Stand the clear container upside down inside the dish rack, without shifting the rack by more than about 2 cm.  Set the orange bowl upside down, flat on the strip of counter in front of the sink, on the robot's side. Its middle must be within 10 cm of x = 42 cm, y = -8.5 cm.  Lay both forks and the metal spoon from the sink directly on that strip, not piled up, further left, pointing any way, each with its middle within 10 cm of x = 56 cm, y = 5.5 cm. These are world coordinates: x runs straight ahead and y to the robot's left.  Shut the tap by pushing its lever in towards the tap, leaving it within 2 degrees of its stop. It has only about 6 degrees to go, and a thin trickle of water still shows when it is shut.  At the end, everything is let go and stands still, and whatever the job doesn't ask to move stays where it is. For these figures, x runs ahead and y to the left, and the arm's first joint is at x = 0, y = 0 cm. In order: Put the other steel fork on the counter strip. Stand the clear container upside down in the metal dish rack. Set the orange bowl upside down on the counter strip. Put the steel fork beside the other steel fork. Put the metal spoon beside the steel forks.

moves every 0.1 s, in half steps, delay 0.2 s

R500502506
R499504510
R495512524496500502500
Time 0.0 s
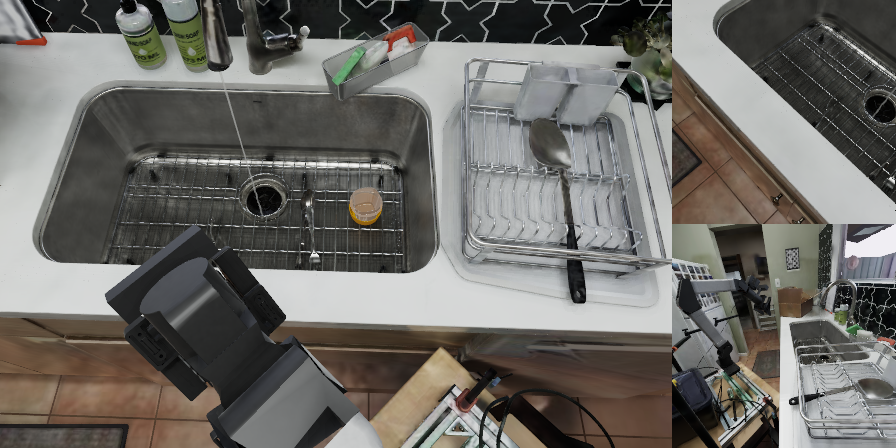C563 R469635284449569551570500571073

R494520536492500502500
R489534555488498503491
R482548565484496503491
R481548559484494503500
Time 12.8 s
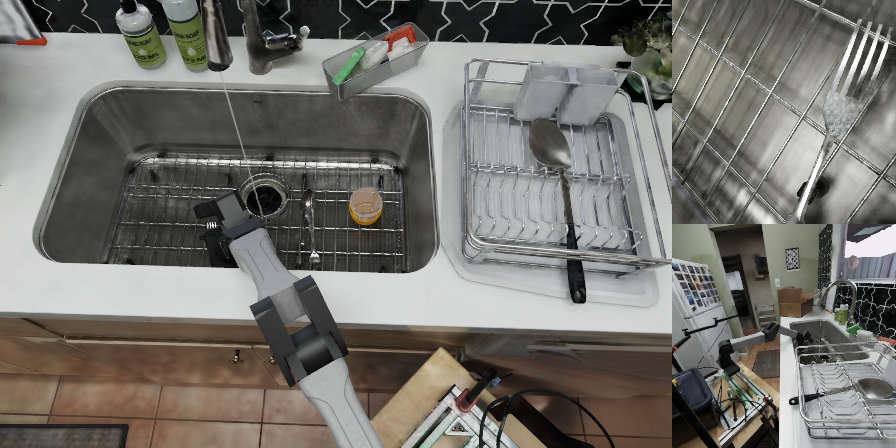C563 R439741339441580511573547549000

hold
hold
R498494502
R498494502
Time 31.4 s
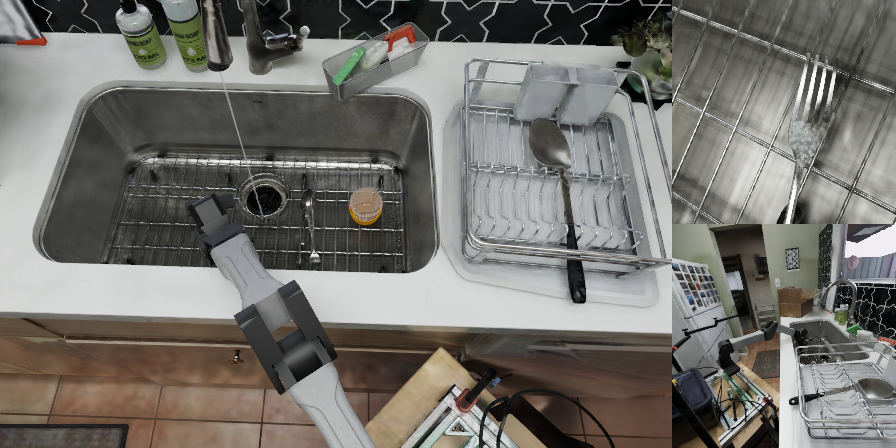C563 R438741343459586530588528539000

R490460509
R491460511
R491460511
R491460511
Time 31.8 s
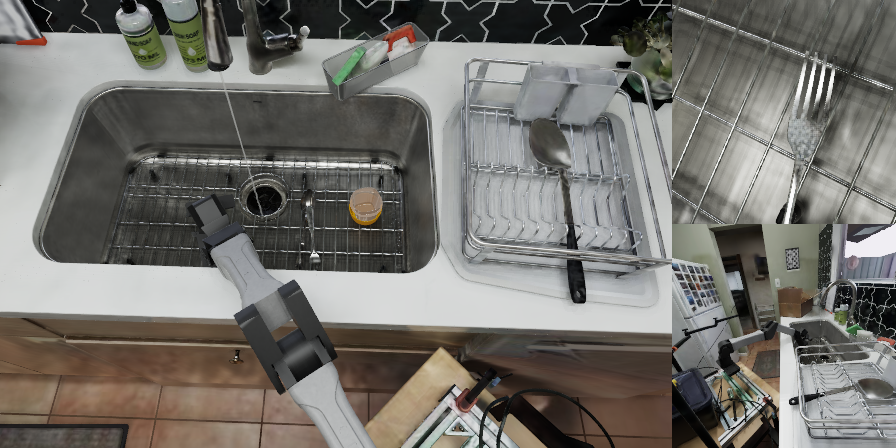C563 R439741343459587530588528538000

R491456511
R491450511
R489438513
R489426515
R485418517506500504500
R481410523508500506500
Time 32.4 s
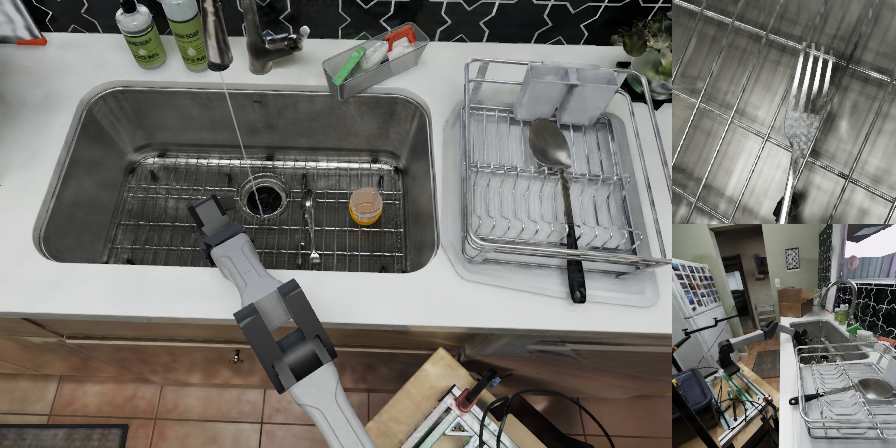C563 R439741342460587529588528538000

R476408531512500507500
R474408534513500509500
R472408536515500509500
R472406538515500509500
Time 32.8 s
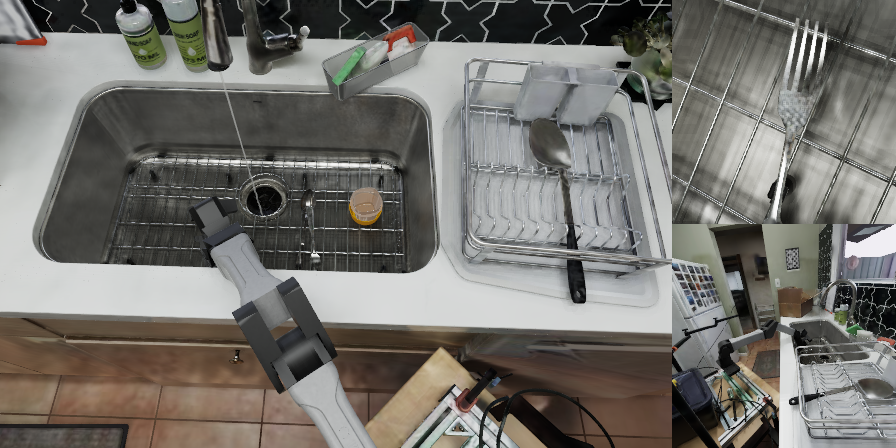C563 R441742339463589525589527537000

R472408538515500509500
R470408540515500511500
R470408542517500511500
R472412544517500511500
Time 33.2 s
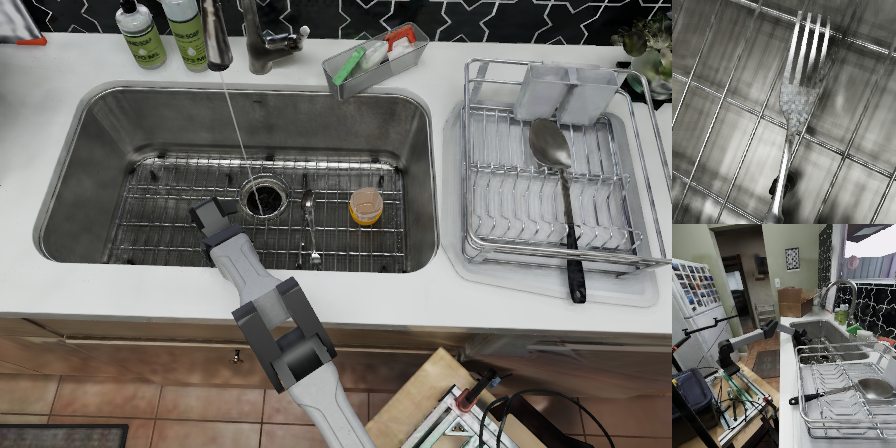C563 R441742338463590524589526537000

R472416544517500511500
R476428539515500511500
R482452529510500507500
R491478517506500504500
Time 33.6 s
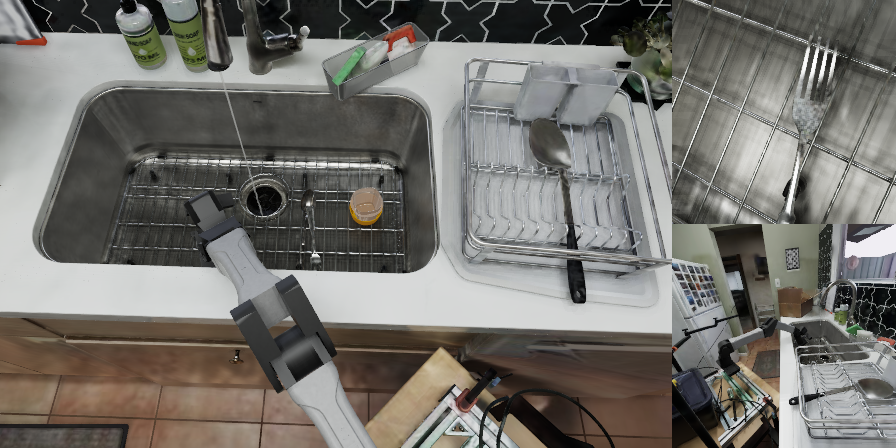C563 R440737340462589526589527537000

R496496508
R500506502
R500504502
R502508498
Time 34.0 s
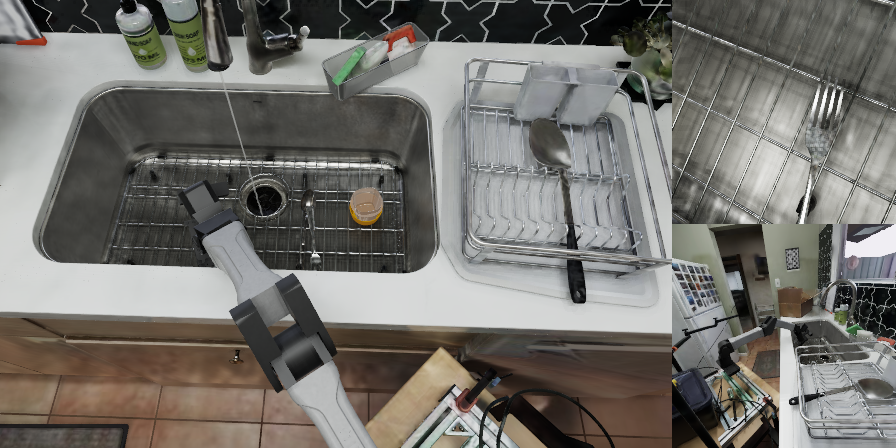C563 R438730343460586530588528539000

R506516494
R506516494
R506516494
R506516494
R506514494
R504514494
R504514494
R504514494
R504514494
R504518496498502500514
R504522496498502500507
R506530496498504498511
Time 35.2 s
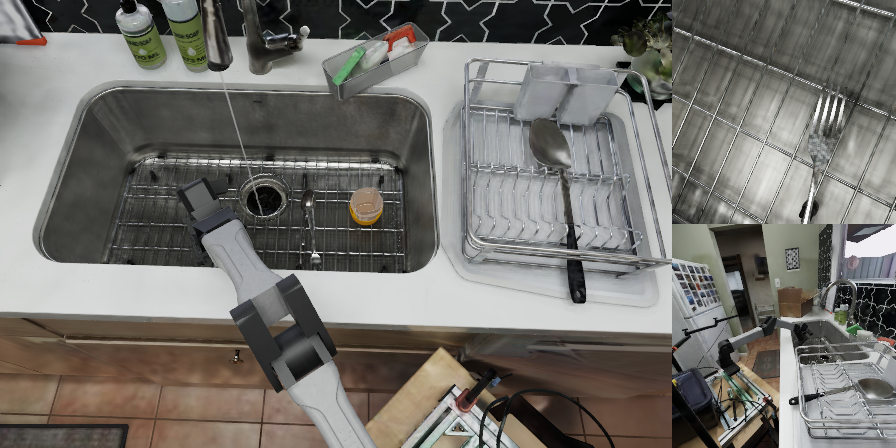C563 R437729344459586531588528539001

R508536494496506498500
R508542494494508498507
R506538494496508498500
R504530498496510500508
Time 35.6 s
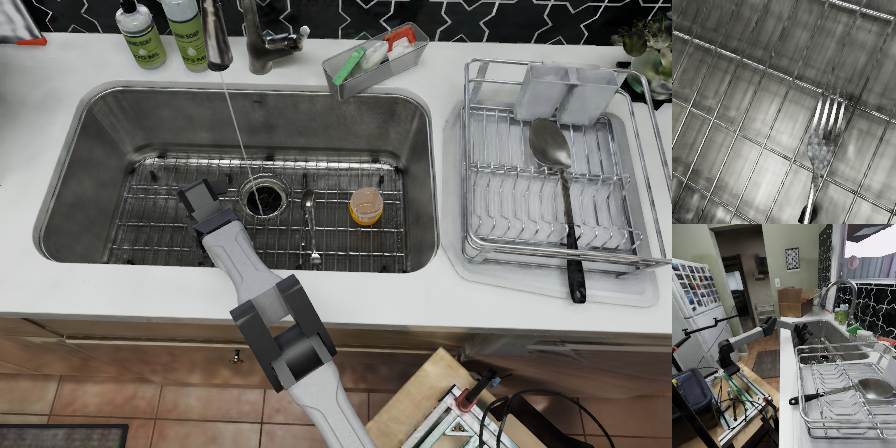C563 R437730344459586531588528539014

R500520504498510502509
R498518506500510502505
R498520508500510502500
R496520508500510502504
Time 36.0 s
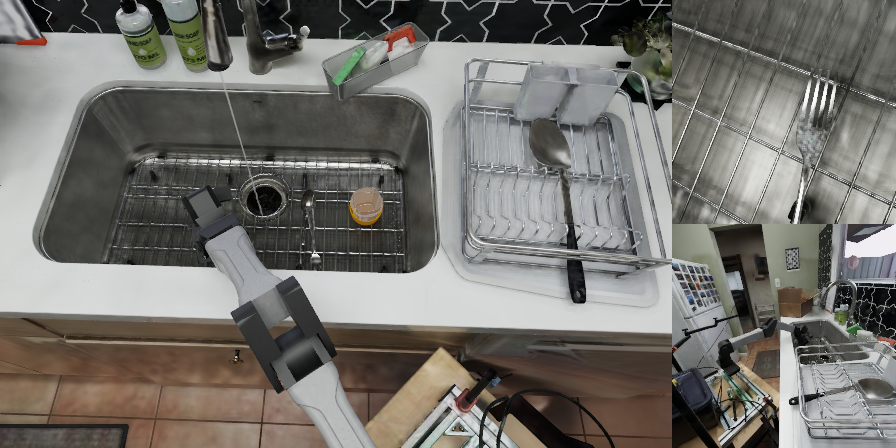C563 R438735343461587531589527536022

R496518508500508502500
R496514506500508502500
R496514504500506502500
R496514502500506502500
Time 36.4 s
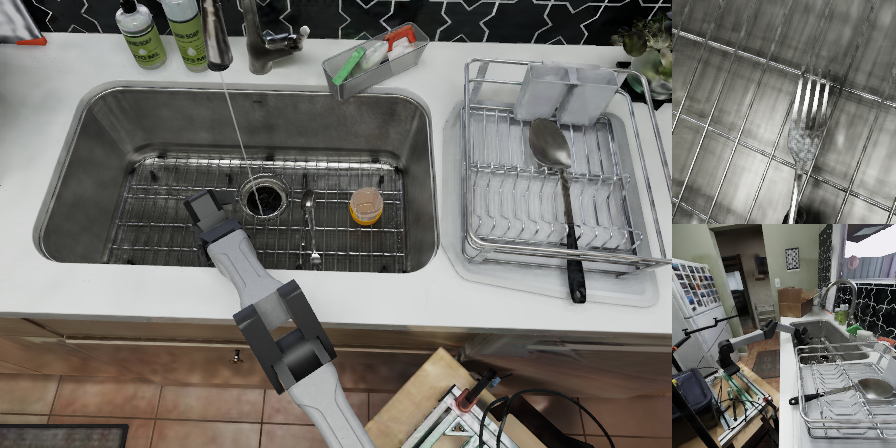C563 R438738344462587532590527534024

R496514504
R496516504
R494512504
R496506504
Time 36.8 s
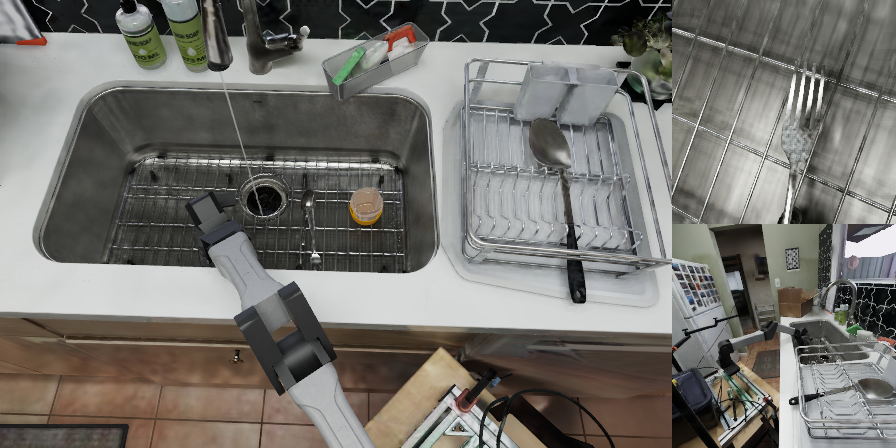C563 R438740344462587532590527533024

R494500504
R494498504
R494498504
R494498504
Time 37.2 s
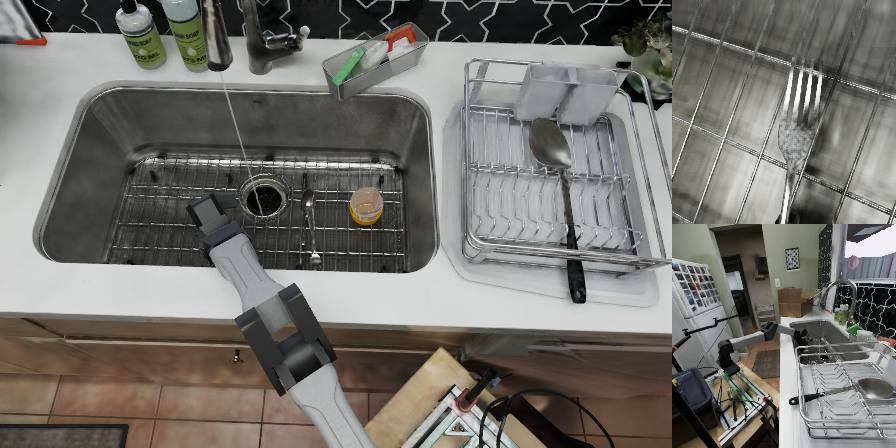C563 R439741344462587532591527533024

R494498504
R496500504
R496500502
hold
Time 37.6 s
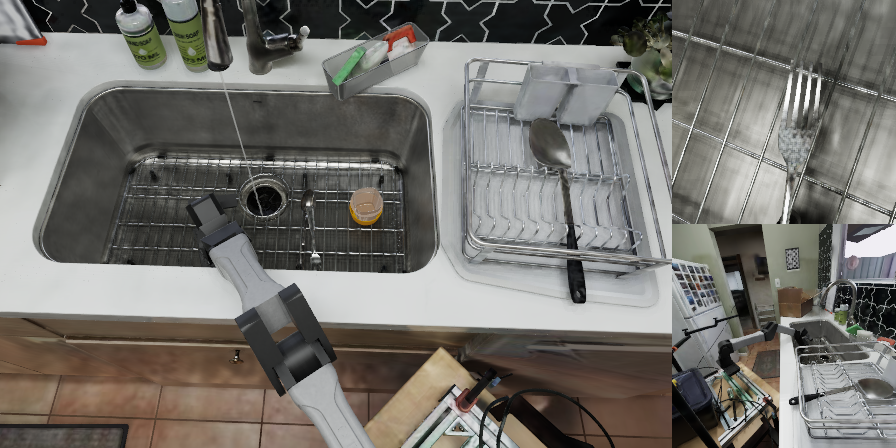C563 R438741344462587533591528531024

R500504498
hold
hold
hold
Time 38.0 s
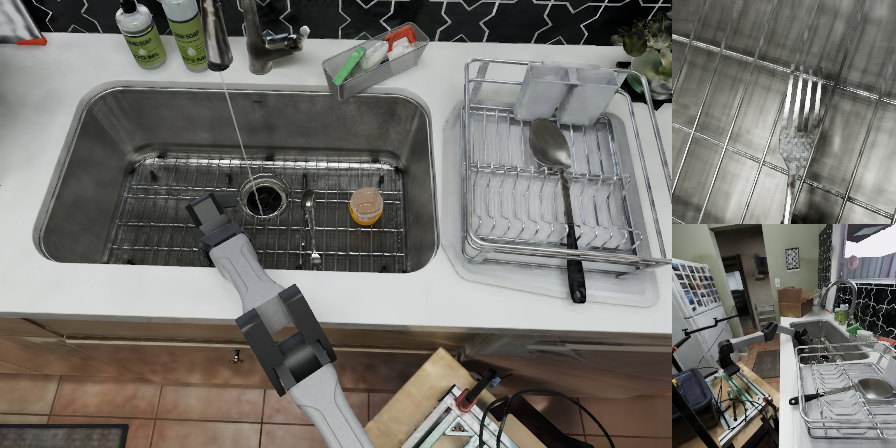C563 R438741344462586533591528531024

hold
R502500500
R506502502
R512504499496500498500
R518506495494500496500
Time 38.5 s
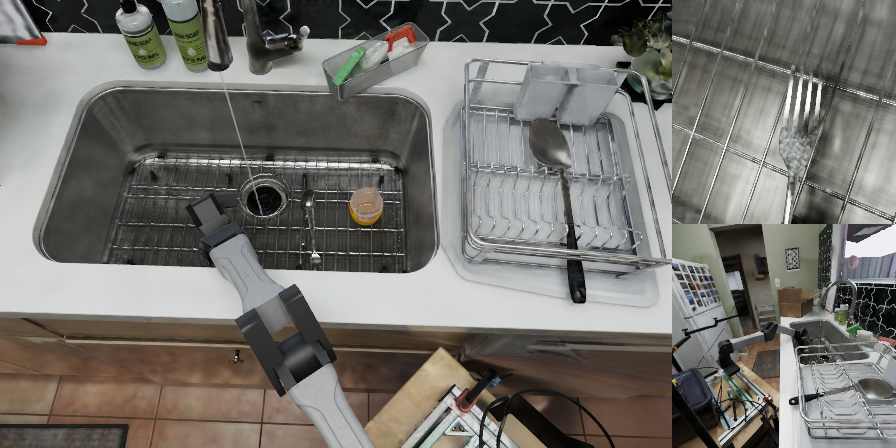C563 R438741345462586534591528531024

R520506499
R520506499
R522506497496498498500
R528508494494498496500
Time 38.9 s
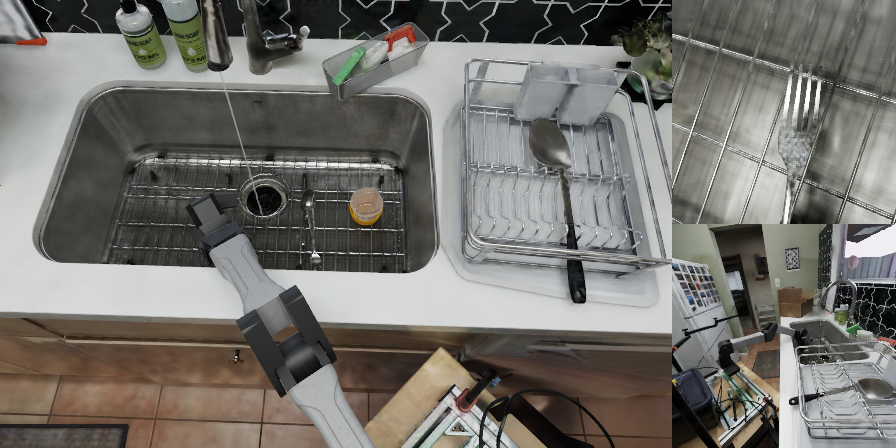C563 R438741344462586533591528531024

R530510492492498496500
R528510492492498496500
R528510492492500496500
R524508495494498496500
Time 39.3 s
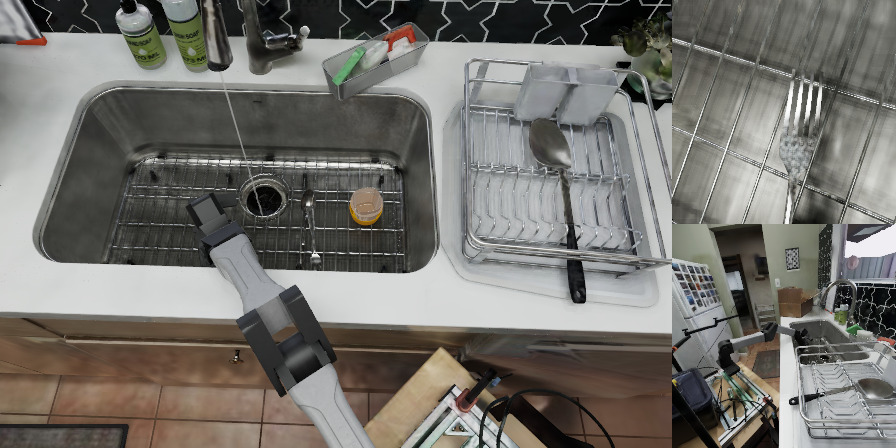C563 R438741345462586534591528531024

R522508493494498496500
R520508493494498496500
R520508493494500496500
R518506495
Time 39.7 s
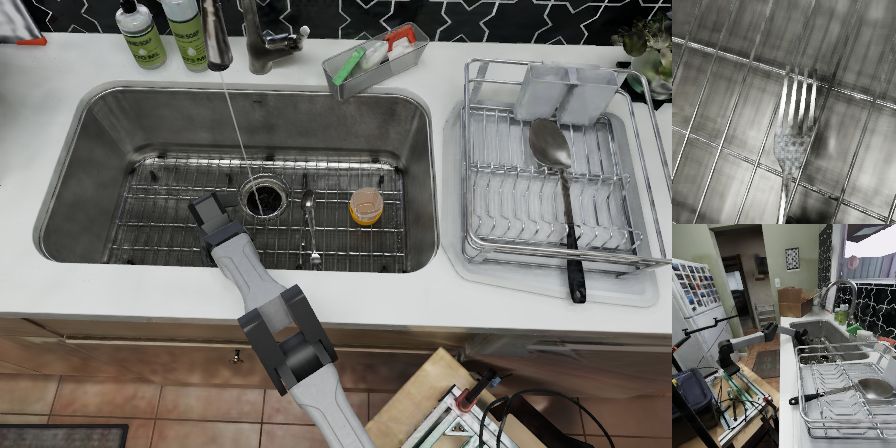C563 R439741345462586533591528531024

R516506495
R512506497
R512506499
R510504499
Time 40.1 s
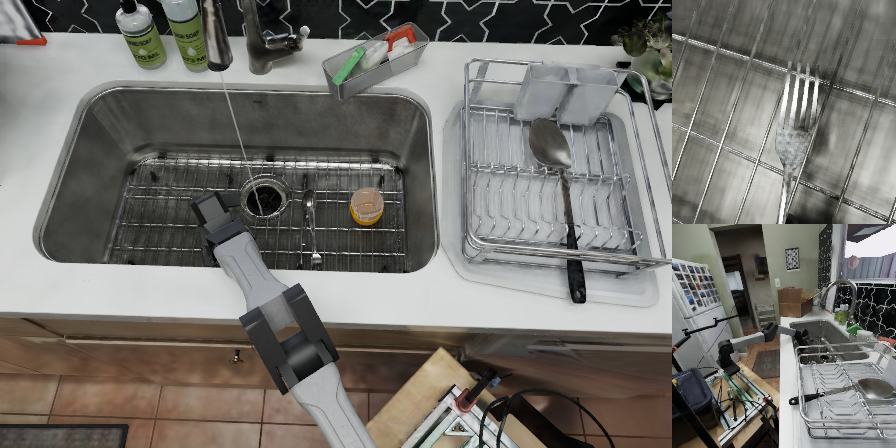C563 R439741344461587531590530532024

R510504501
R508502504
R506502504
R506502504
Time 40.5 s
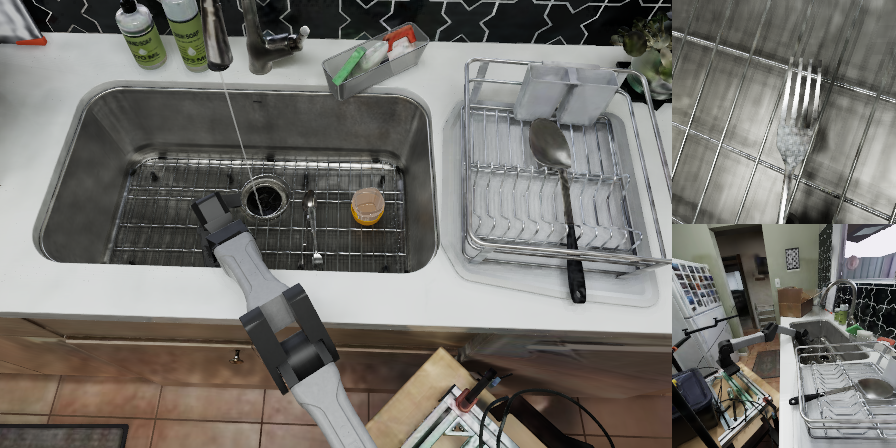C563 R440742344461587530590530532024

R510502503
R512502503
R516502503
R512496507
R515496509502504500500
R517496511
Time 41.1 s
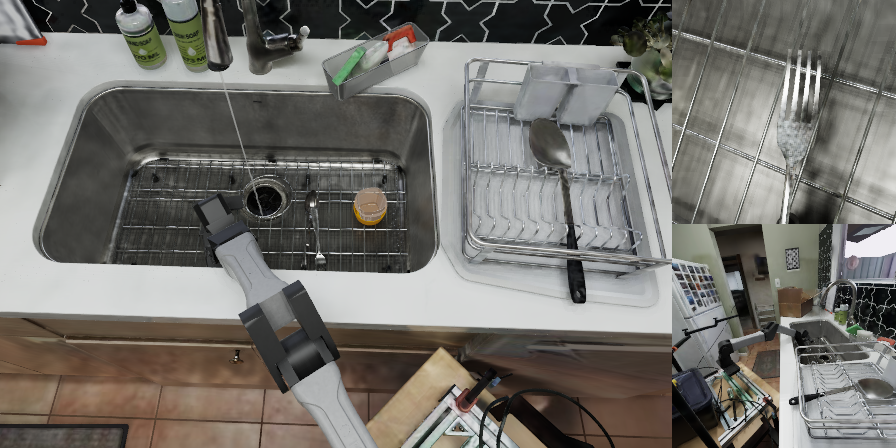C563 R441743343462588529591529531024

R517496511
R517498511
R517498511
R515498511
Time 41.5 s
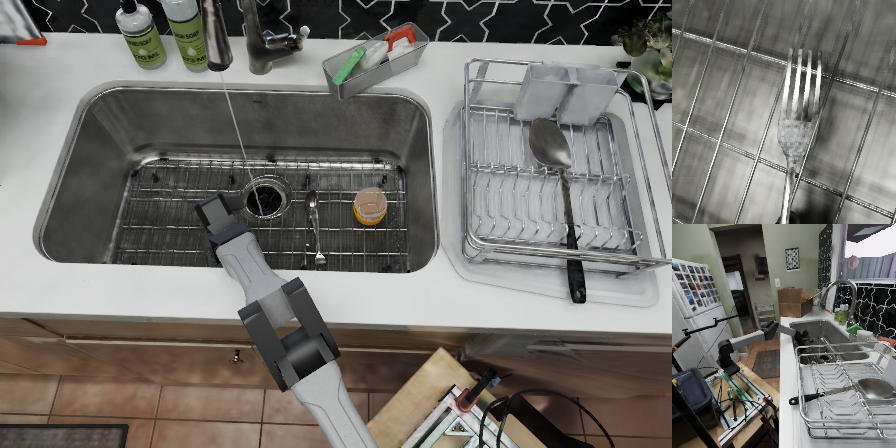C563 R441742343461587529590530531024

R517498511
R517498513
R517498511
R515498513
R511498511504504496500
R505498510504504496500
R499498510506502496500
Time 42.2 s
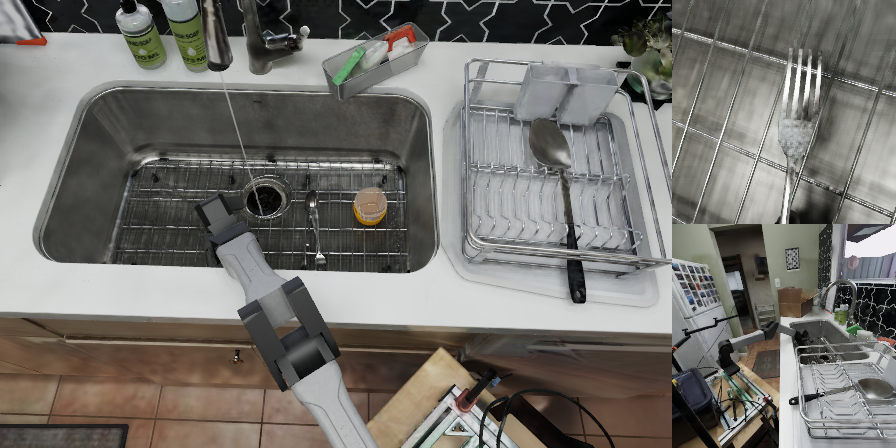C563 R441742343461587529590530531024

R492498508506502494500
R490498509508502494500
R485500511510502495500
R478504507508500496500
R478504507508500498500
R478504507508500500500
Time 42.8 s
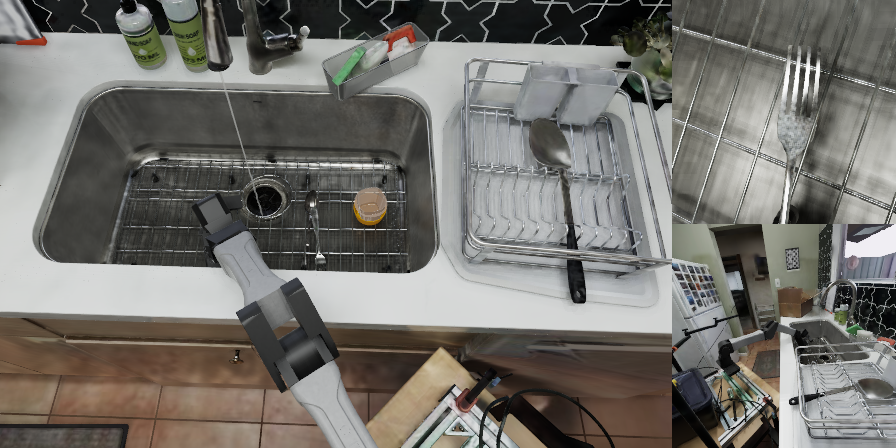C563 R441741342464589529591527531024

R480504507508500502500
R478504507508500502500
R480504507508500502500
R478504507508500502500
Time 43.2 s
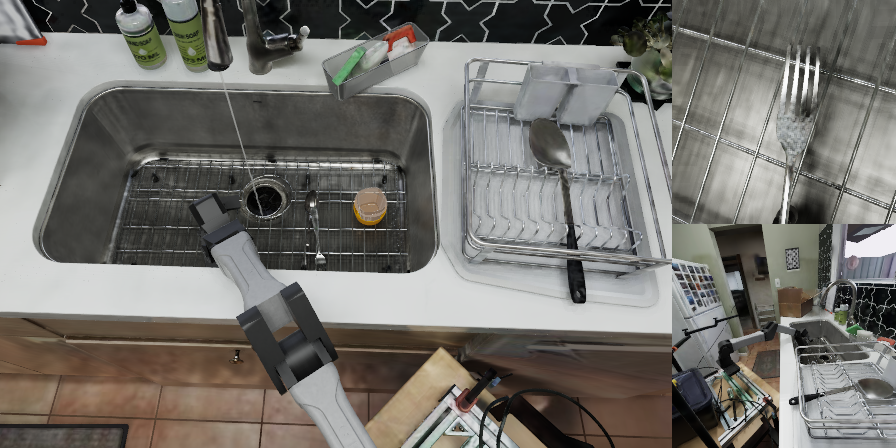C563 R441741342466589529592525531024

R480502505506498504500
R482500501
R486496499
R490498497
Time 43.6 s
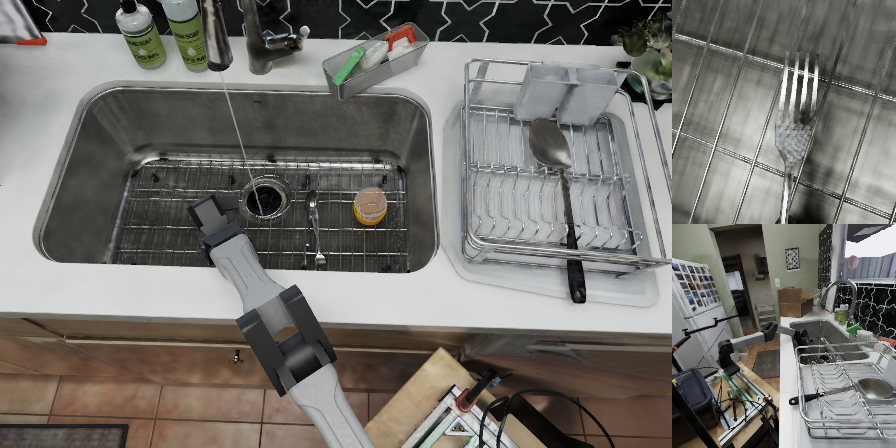C563 R441742343467589532592523531024

R490498493
R490498493
R492498494498498504482
R492498494498498502482
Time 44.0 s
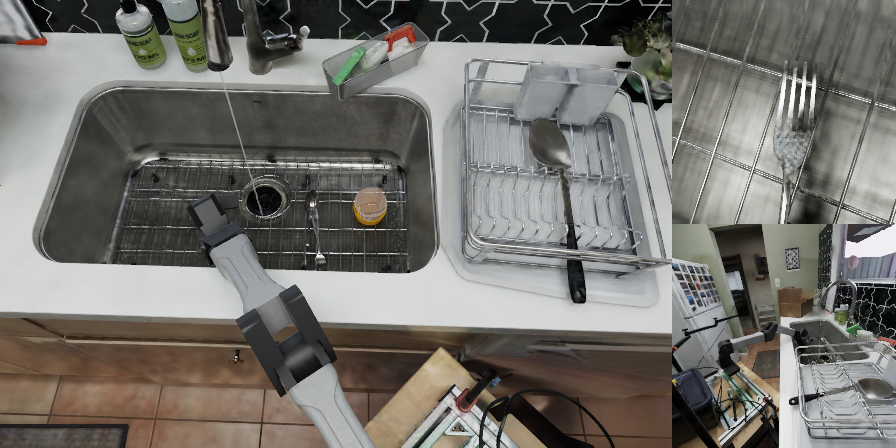C563 R441742344467588534592523531024

R496500492496498502493
R500500494
R500500494
R500500494
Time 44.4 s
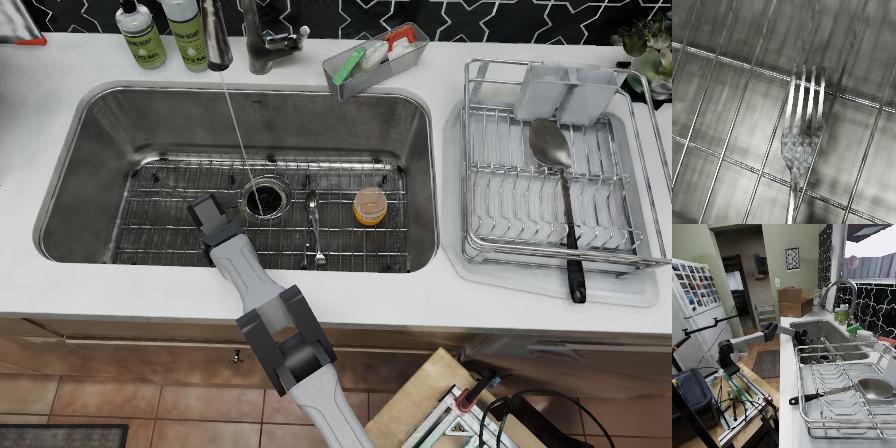C563 R440742344465588533592525531007

R500500494
R500502494
R500500496
hold
R498496498
R498492500
R498482502502500502500
R498476506
R500466506502500504500
R500456508504500504500
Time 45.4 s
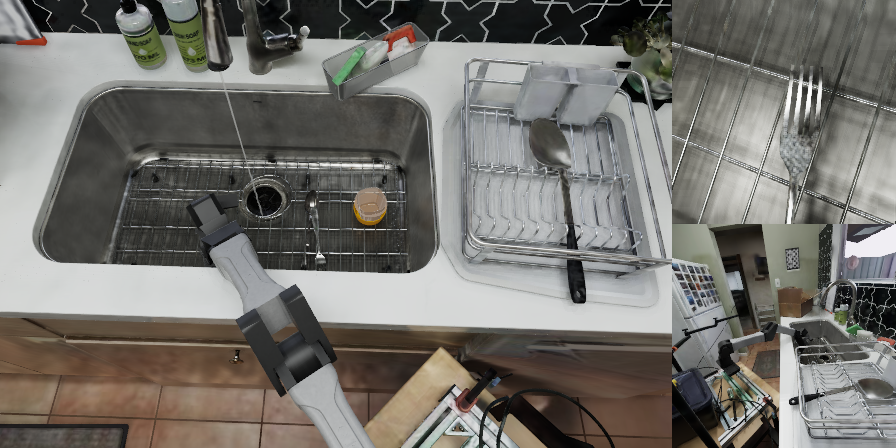C563 R440742344466588533592524531007

R501434512506500506500
R503416516508500508500
R497406518511500509493
R491402523513500511493
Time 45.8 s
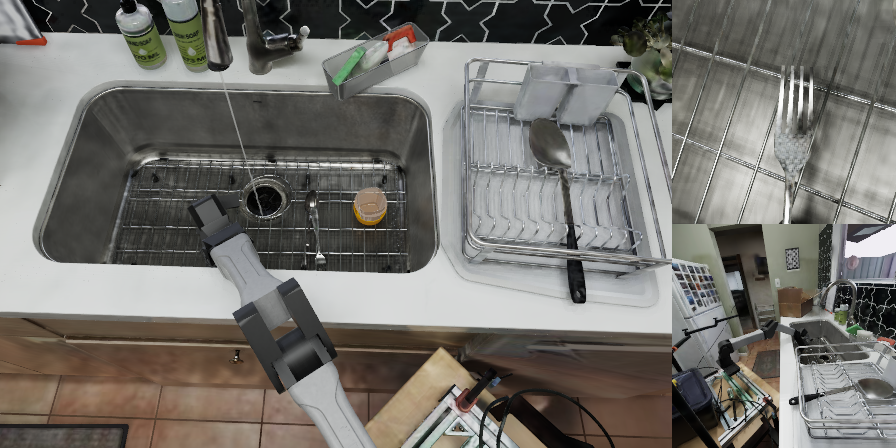C563 R441741344466587534592524531007

R483404525515498513493
R481408525515498513493
R482416527513498511493
R482422527513498511493
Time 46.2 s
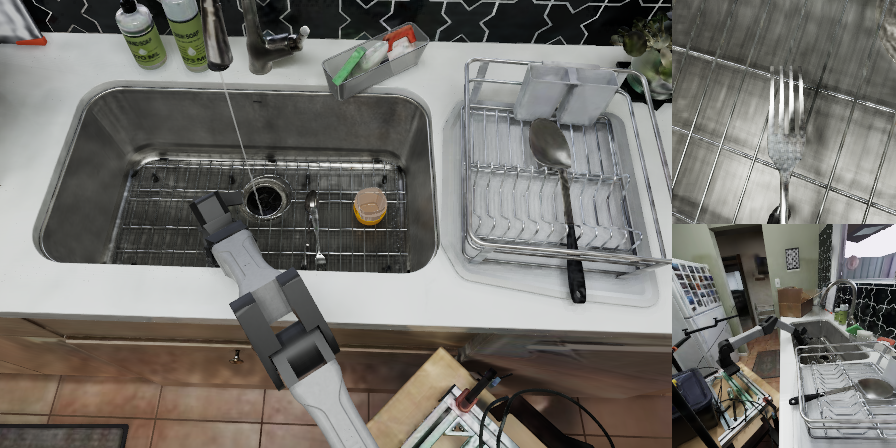C563 R443736344466587536592524531007

R482424527513498511493
R482424527511498511493
R482426527511500511493
R482426527511500511493
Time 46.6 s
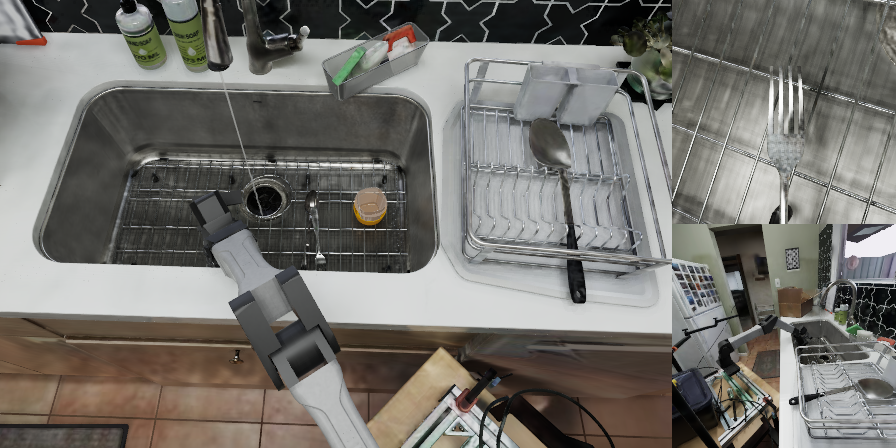C563 R443735343465587536592524531007

R484428527511500509493
R486438527510500507493
R491456523508502506493
R499480514506502502493
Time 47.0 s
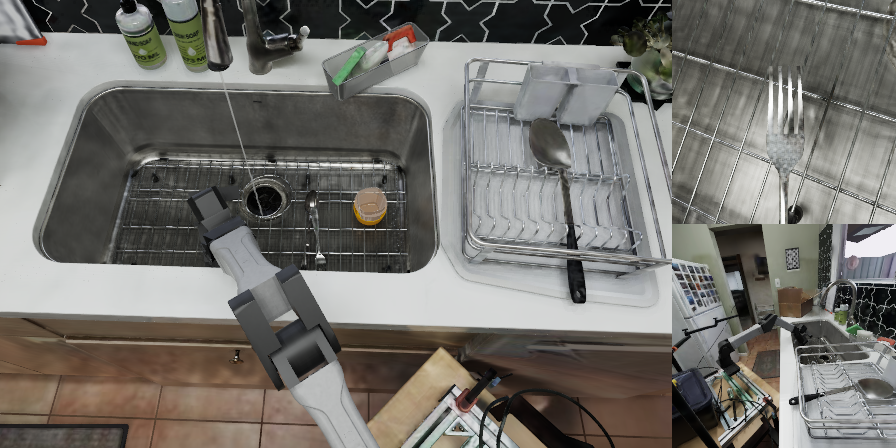C563 R441730344462585537591526532007

R502498508
R506508502
R504508500
R504508500
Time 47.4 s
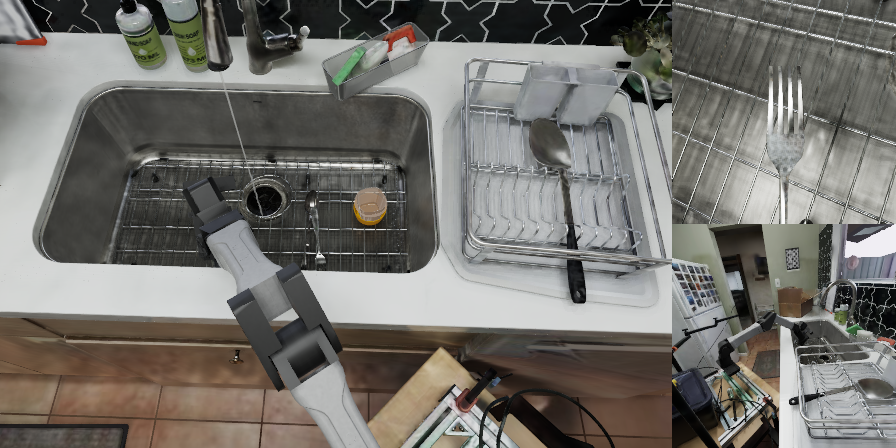C563 R440725347460583540590527533007

R504508500
R506508500
R504508500
R504508500
R502506500
R502506500
R502506500
R502506500
R502506498
R500506498
R500506498
R500500500
R502494500
R500478502502500502493
R500462504
R503426512508502504493
R501382522514504505493
R519346547525508509493
R515364549525506509493
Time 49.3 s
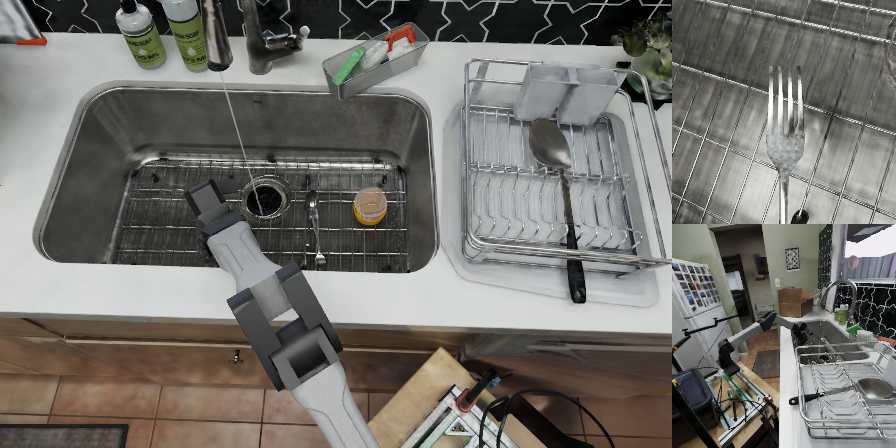C563 R441725345462584539591526533007

R536366560527510508493
R560386565526512506493
R580394565528514502493
R592392575532516502493
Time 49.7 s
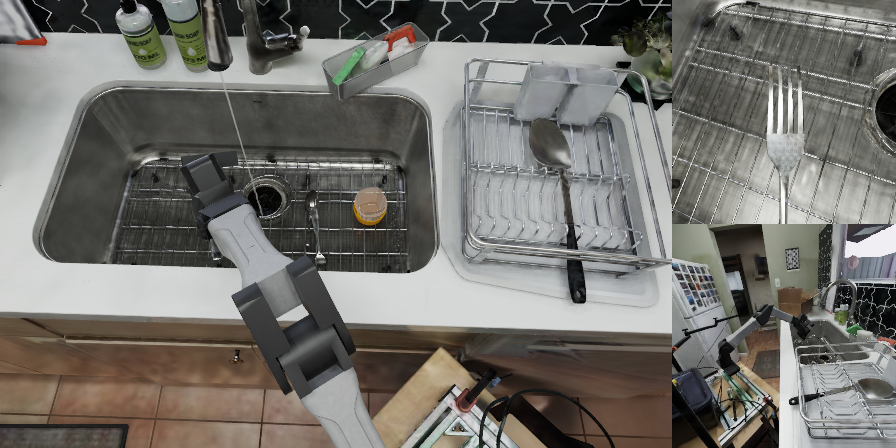C563 R443706353460576550591527532007

R597386581536518504493
R586396573534514504493
R576412562530512502493
R565428552526510500493
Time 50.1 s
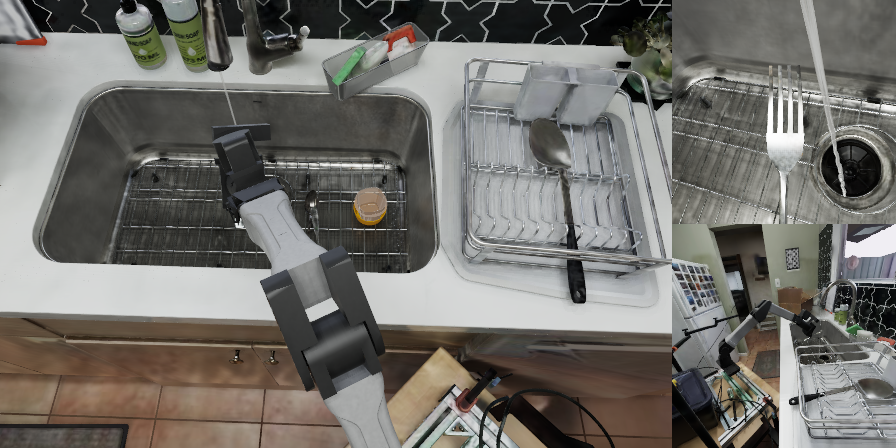C563 R457694365463566566593525527007

R544448532518506499493
R546452533518506499493
R553448543524508501493
R565440554528510502493
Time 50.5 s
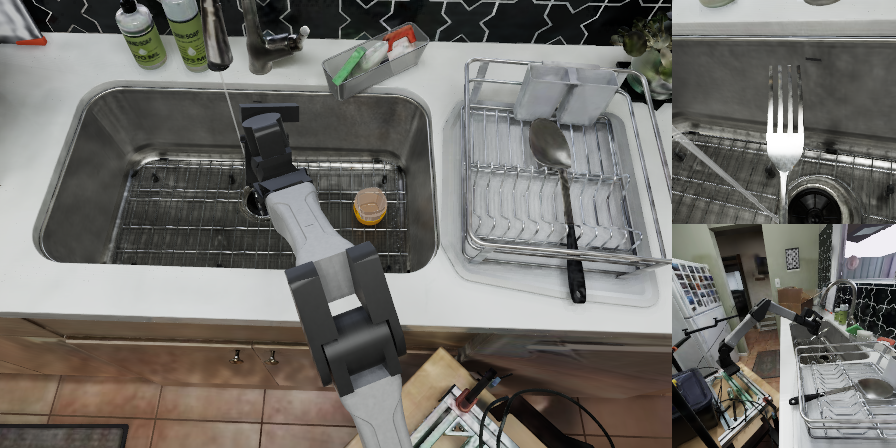C563 R467687373467557575594524524007

R558450541520508501493
R560456541520508501493
R559458545522508503493
R561462551524510503493
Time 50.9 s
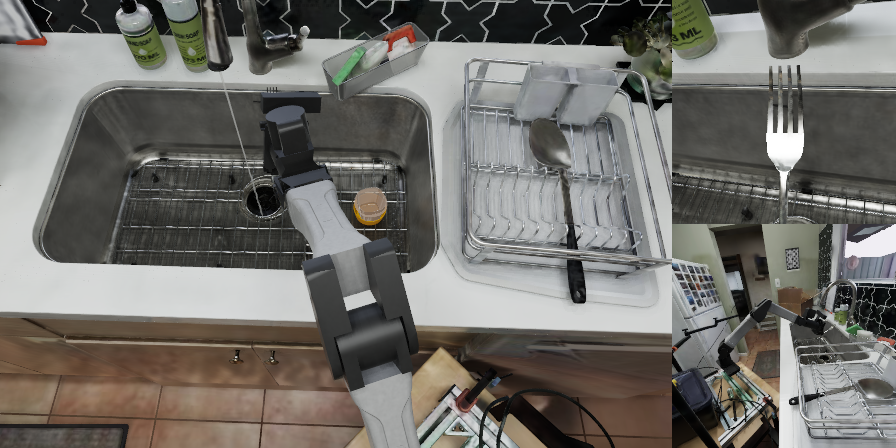C563 R476683382470546584595523521007

R550480535516508501493
R550490535514506499493
R544500536514506499493
R540504536514506499493
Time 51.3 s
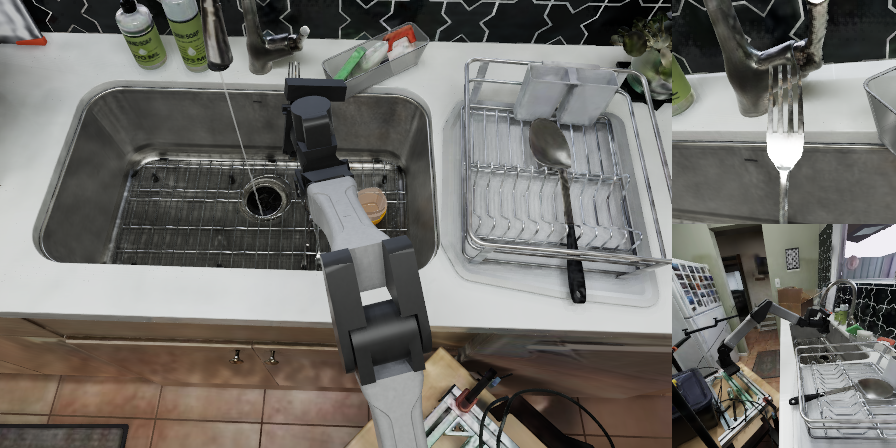C563 R485676389474534590596523519007

R538514534510504499493
R525522525
R521516523504502498493
R517510523506502500493
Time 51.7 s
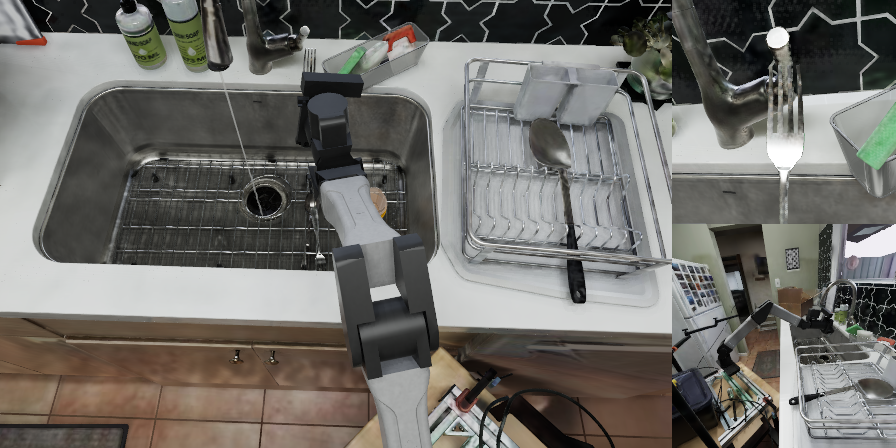C563 R491674394477526594596522517007

R515504523508500500493
R517506523506502500493
R517510521504502498493
R515512519506500500493
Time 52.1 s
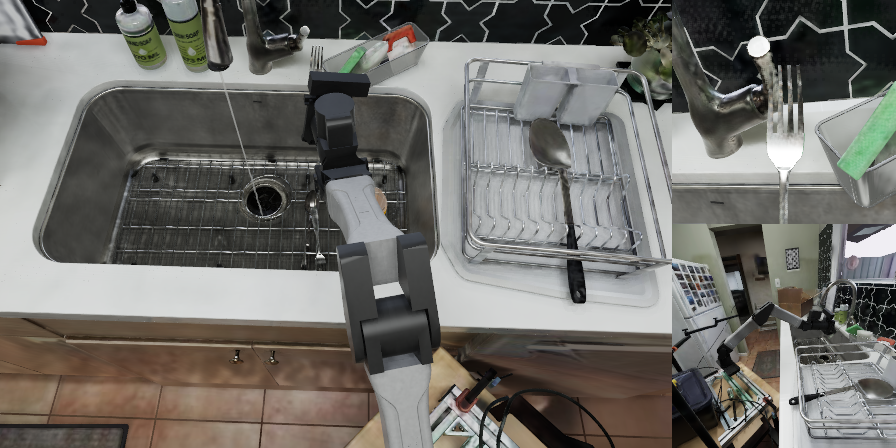C563 R493673396479524595596522516007

R515512519506500500493
R515514519
R511516515
R507514512
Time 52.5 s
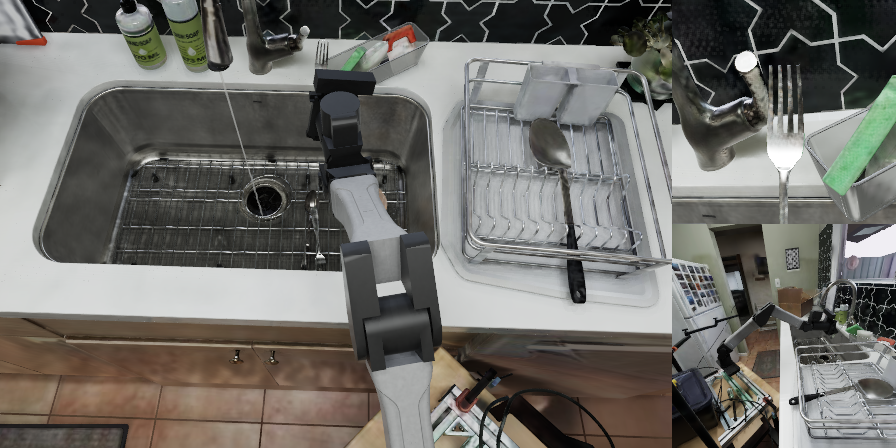C563 R496672398480521596596522516007

R502514508
R500516508
R502516508
R502514508
R502514506
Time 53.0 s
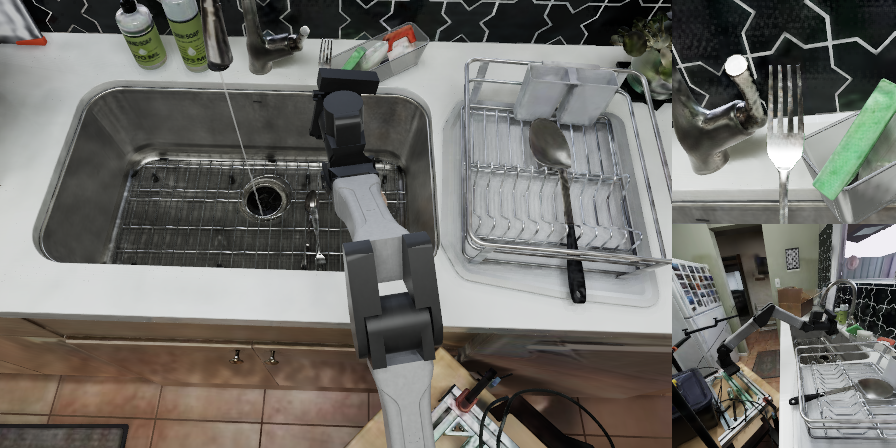C563 R497673399480520596596522515007

R500510504
R500504502
hold
hold
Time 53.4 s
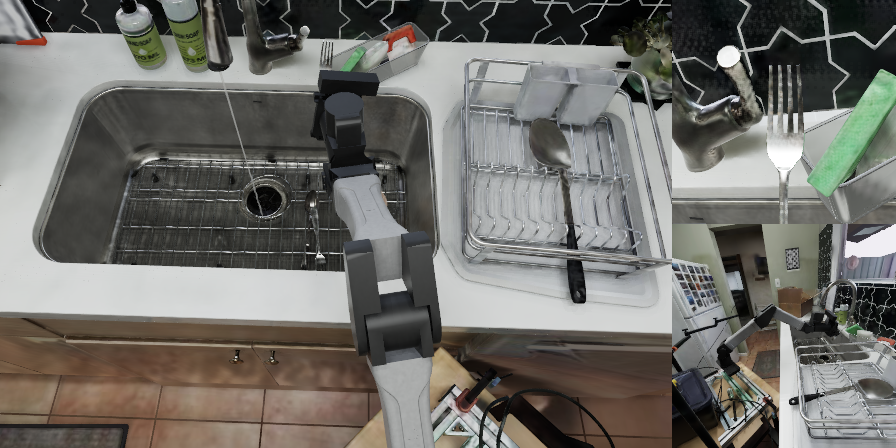C563 R497675399481520596596522515007

hold
hold
hold
hold
